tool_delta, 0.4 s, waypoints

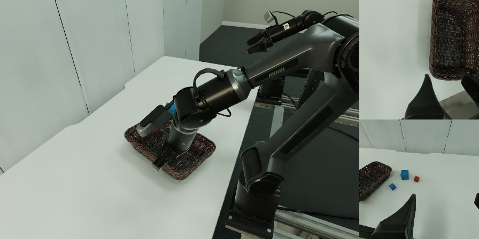R 290 300 917, -84 51 18, 21 1 98, 100. L -15 427 426, -16 91 38, 61 -21 77, 56. Camera 588, 0 59 81, 100 0 0

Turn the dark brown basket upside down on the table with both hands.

L498491568489494493499
